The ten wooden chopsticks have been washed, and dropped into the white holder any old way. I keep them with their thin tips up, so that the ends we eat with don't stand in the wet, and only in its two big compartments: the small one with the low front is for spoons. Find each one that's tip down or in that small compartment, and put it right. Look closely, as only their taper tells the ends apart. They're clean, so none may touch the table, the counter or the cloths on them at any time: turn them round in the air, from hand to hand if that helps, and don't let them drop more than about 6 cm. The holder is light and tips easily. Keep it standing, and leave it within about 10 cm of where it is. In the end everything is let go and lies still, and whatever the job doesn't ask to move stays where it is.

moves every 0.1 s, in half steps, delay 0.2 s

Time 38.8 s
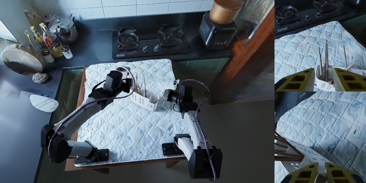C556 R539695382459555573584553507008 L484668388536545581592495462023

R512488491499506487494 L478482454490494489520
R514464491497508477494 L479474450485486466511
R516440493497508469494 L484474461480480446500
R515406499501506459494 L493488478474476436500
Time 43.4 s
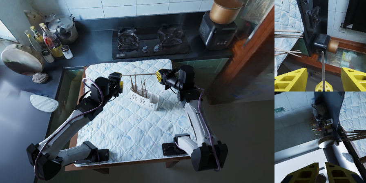C556 R523657389434526571503595469007 L477655380539527588496405531043

L521498534505508497500
L513490524507506497500
L505482514507504497460
L502478509507504497460
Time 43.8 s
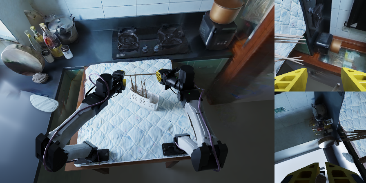C556 R523657389434526571503595469007 L480661388542529586497406534043

L499480504506502499478
R500494502 L500492500
R500494502 L500492500
R500494500 L500492500
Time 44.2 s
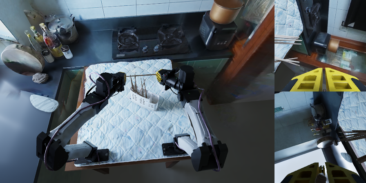C556 R523658388434527570505595469007 L480660389542526587495405531003

R500494500 L502492500
R500494500 L502494500
R500496500 L502494500
hold
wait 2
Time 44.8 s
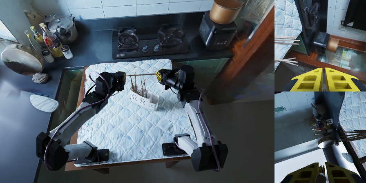C556 R523657389434525571504595470007 L480659390543526587496405530003

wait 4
L500504498
L500504498
L500504498
R500502500498500500538 L500504498
R500502500498500500538 L500504498
R521500472499496496526
R540498442498492491500 L497496503
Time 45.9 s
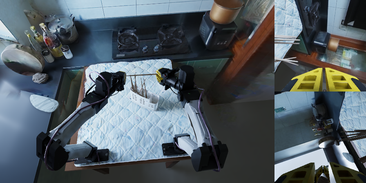C556 R523657389434525571503595469031 L480659389544527586497405531003

R540500427511486472500 L497498503507506516498
R524506423524480452500 L499502506510514535498
R492520437532470432500 L499494514516524561498
R479534450536468418500 L497480522524532580498
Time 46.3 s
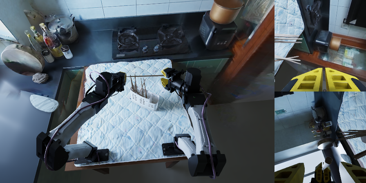C556 R529655382437527573508596472044 L481660389545528585501405531003

R476546462539468404500 L500466525530536589498
R485550468545472396500 L501464523531538594498
R492548471545476396500 L508468520531540596498
R496542474545478397500 L510474519531538598498
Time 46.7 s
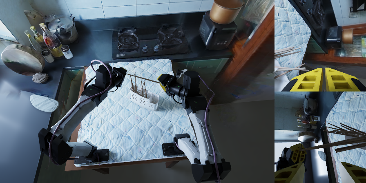C556 R525656374435534568539592491044 L481657392546534582532407521003

R498532475546480402500 L515478516531538598498
R499526477547480404500 L520482513530536599498
R499528477545480404500 L527484508530536599498
R499526479547482404500 L529488507530534599498
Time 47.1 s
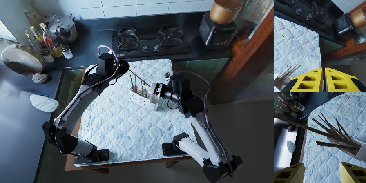C556 R518663368443549567577559523044 L484649397545542579573432493003

R497522479547482406500 L533486508534530592498
R498524481547482406500 L535484510535528586498
R494526482547482406500 L530512505526520564498
R490524481546480408500 L522538501515512541498
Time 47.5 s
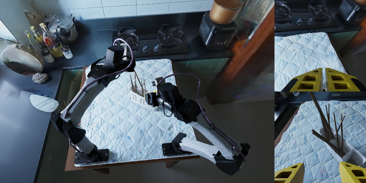C556 R513665360452553570587517547044 L492644398542547577590472468003

R488520481541480419480 L504540501507502522498
R488516483537482429480 L497522505506498512498
R493510488526488449489 L492488506510496502498
R494508490516490465500 L494478507511496498498
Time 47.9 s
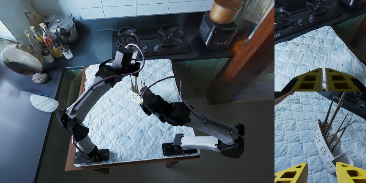C556 R506670354461556573575473560030 L497651398539553575591493458003

R504504499509498478500 L495478505511496498498
R512498503507500487500 L495480505509496498498
R512498503507502489500 L495482503509496498498
R509498504504502491500 L496486499504496499498
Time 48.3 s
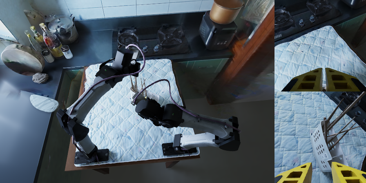C556 R503672352465556575566458562025 L496651398538552576591495458003

R510500502504500491500 L497490497
R509500504502502490500 L499492496
R509500504502502492500 L499494498
R505500503501500494500 L499496498
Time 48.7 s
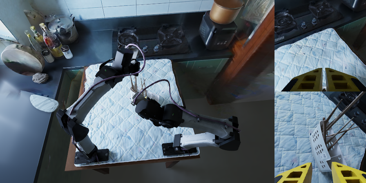C556 R503672352466556576565456562025 L496649399537550578591496460003

R504502501 L499496498
hold
hold
hold
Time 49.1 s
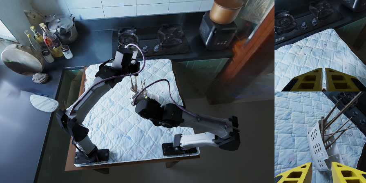C556 R504672352468556576564454562025 L496649399537550579591496460003

hold
L507512506506500493498
L512524511513500489498
L514560509511500488498
L517584508508500492498
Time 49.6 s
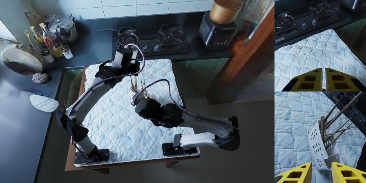C556 R504672352468556576564454562025 L496649399537549579591496460003

L515596508508500494498
L513598505508500494498
L508592502508498494498
L506586501505498495498
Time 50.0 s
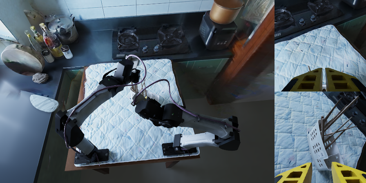C556 R504672352468556576564454562025 L496665398538549579591495459003

L504568499503498497498
L500554498500498498498
L500530500500498498516
L500518500500500498516
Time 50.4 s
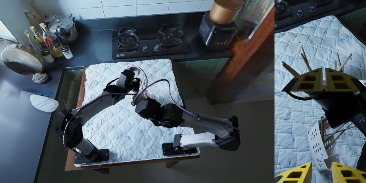C556 R504672352468556576564454562025 L496680396537550578591496459003

L484494474498500501518
L467478447492502506506
L431472418490504506500
L403478403490506506500
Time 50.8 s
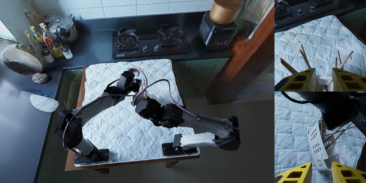C556 R504672352468556576564454562025 L496680395537549579591496459022

L382504397488508507500
L372526398486508509500
R461498526497472503500 L385536412486506509500
R422496552492444506500 L403536424488506509500
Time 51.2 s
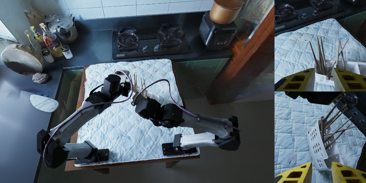C556 R504672352468556576564454562025 L480669381539546580591494459023

R417520591490442506500 L436530450490504506500
R415540608488442506500 L455530471492502506500
R441566595486460499500 L482536488490504506500
R467580581485476494500 L495540497488506506500
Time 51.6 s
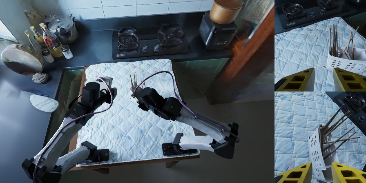C556 R502672362461559571559458568025 L464666370537544582592494461023

R478550540490484498500 L504540499488506506500
R480512514499486506500 L504538501488506506500
R481492504503488507500 L504538501488504506500
R484492500503492507500 L504536501490504506500
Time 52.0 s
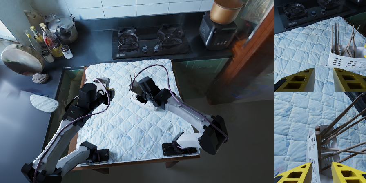C556 R498686377459568560550462578025 L461666369537544582592494461023

R490496500501494504500 L503532503491502504500
R492498500499494504500 L502522500493502503500
R494500501 L500508502
hold
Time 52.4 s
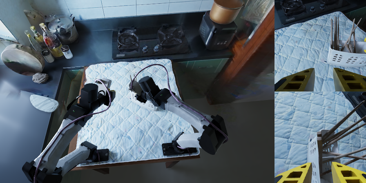C556 R497685377455567560549462579025 L462670369537549579592495460023

hold
hold
hold
hold
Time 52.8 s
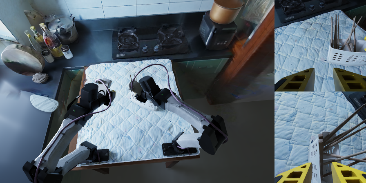C556 R496685377453566558548463580024 L462671369538549578591495460023

hold
R491508512500502500500
R482514523501502502500
R474522531
R474526533
R482522525501500502500
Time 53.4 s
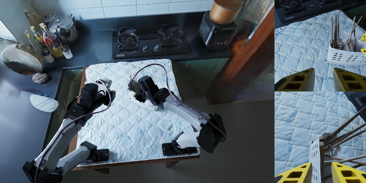C556 R494687379453567558548464580024 L462671369538549578591495460023

R488516516500500500500
R494504509
R495498503
R498496501
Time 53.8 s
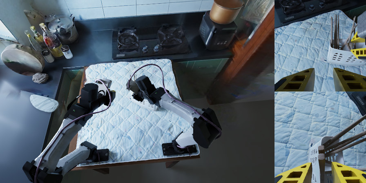C556 R492692383454567558548464580024 L462671369538549578591495460023

R498494501
R498496501
R498496501
R498496501
R498496501
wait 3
R500496502
R500496500
R500496500501500502476
R500494502501500502476
R500496500502500500492
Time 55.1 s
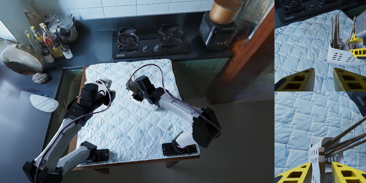C556 R492692383454567558548464580017 L462671369538549578591495460023

hold
R498490500500500502500
R499482498497500503500
R494460499496500507496
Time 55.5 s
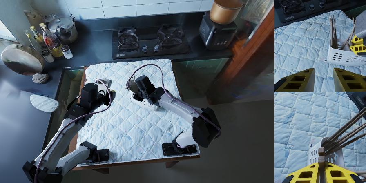C556 R492692383454567558548464580005 L462671369538549578591495460023

R492442500496500509496
R494446501496502509496
R498462500494502507496
R505492495492504500496
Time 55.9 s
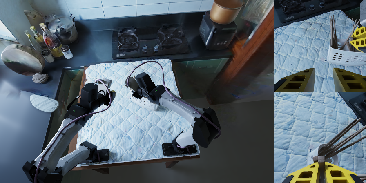C556 R490686384451565558548464580005 L462671369538549578591495460023

R508506494490504498496
R506512493492502498496
R505512495492502498496
R505510495494502499496
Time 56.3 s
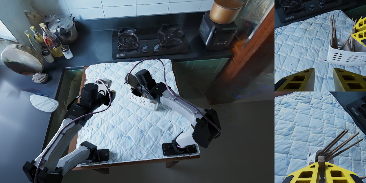C556 R489680384448562559549465580005 L462671369538549578591495460023

R505510495494502499496
R505510497495502497496
R505508497
R502504499
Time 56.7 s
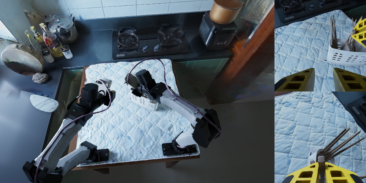C556 R489681384449563558550466580005 L462671369538549578591495460023

hold
hold
hold
hold
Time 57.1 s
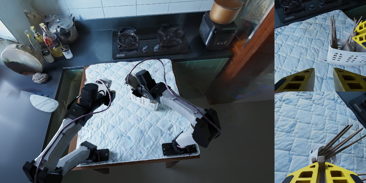C556 R490682383450565557550467581005 L462671369538549578591495460023

hold
hold
R500494498498500501496 L493492476495498495521
R499488494493500503496 L484484453490496489521
R496462493490500506496 L491468459485488466511
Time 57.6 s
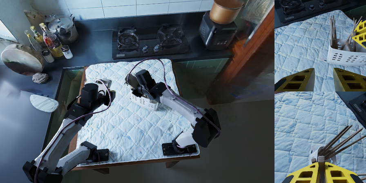C556 R490681384450565557550467581005 L462671369538549579591495460023

R492438492487500511496 L504456476482480444500
R487410493488500518496 L516454500477476433500
R485396492485498519496 L522458511474476428500
R481390492485498521496 L525458518474474426500
